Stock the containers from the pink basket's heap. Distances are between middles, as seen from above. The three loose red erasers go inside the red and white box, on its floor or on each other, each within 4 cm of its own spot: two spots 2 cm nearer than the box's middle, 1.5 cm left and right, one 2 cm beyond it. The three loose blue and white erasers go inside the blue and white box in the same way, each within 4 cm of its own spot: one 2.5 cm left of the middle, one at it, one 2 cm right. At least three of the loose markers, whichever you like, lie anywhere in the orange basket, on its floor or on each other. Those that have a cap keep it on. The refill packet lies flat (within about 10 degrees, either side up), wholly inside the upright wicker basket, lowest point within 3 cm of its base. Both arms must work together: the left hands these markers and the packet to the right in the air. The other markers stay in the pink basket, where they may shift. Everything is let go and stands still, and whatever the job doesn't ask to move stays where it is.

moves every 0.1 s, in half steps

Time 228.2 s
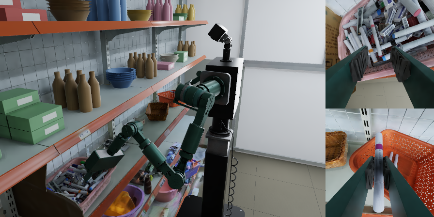C520 R529657800425560528531494595015e611653729 L417661474439579506554535577036e512647454

R509500524496510502490 L491500476502510499500
R509500524496508502490 L491500476502508499500
R512498525496508502490 L491500476502508499500
R512498525498508501490e474498501 L492500477502512499500
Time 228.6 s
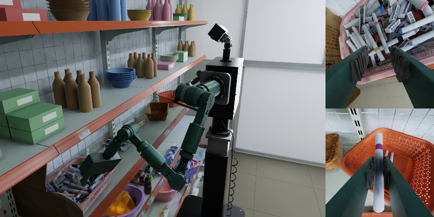C520 R532657806426560532537496593015e610653730 L415661469441580512560533573036e513645449

R510500526497508499490e470498501 L489498476502512499500
R509500524496510502490 L489500476502512499500
R508498523496508502490 L493500479501510502500
R504498514 L496500486501506502500
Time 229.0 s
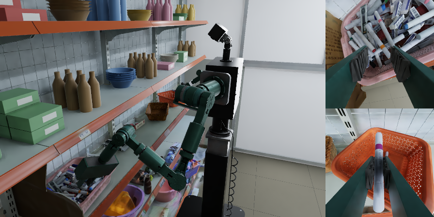C520 R534657810428560534542499591015e606652731 L413661464442580517565533568036e513642445

R504498509500504500490 L494500487502508499500
R505500511 L493498486502510499500
R503500512498504501490e485498500 L492498484502508499500
R504500509e482500500 L493500486500508500500
